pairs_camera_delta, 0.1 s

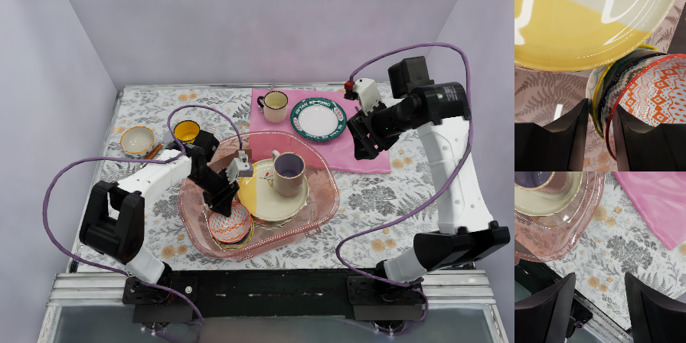R 253 -59 793, -36 13 92, 72 -59 37, 50. L -84 107 955, 61 53 59, 28 55 -79, 23. Camera 958, -2 -51 -86

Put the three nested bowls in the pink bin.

R: rotation rx=+0.0 ry=-0.1 rz=+0.0 grip=+1 | L: position x=-5 y=+15 z=-1 rotation rx=-3.0 ry=-0.5 rz=+2.0 grip=-23
